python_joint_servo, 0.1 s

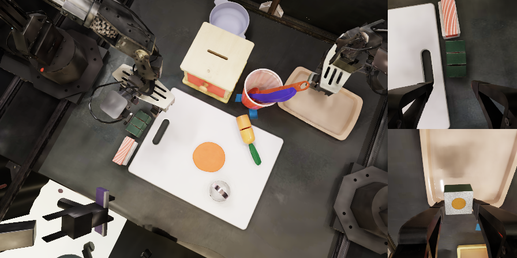R joints -43 9 21 0 60 139, 247 -196 73, 1 -1 -100, -100 2 -1, 35. L joints 7 -1 37 -21 60 117, -27 183 72, -34 2 -94, 14 99 -3, 56. Camera -137 -9 707, 18 8 -98, 43 -90 0
right.servo_j([-0.753, 0.163, 0.364, -0.001, 1.045, 2.434])
right.gripper.move(0.035)
left.servo_j([0.121, -0.021, 0.648, -0.374, 1.054, 2.046])
left.gripper.move(0.056)

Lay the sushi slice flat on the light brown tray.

right.servo_j([-0.757, 0.206, 0.364, 0.006, 0.993, 2.454])
right.gripper.move(0.000)
left.servo_j([0.121, -0.008, 0.664, -0.369, 1.046, 2.043])
left.gripper.move(0.058)
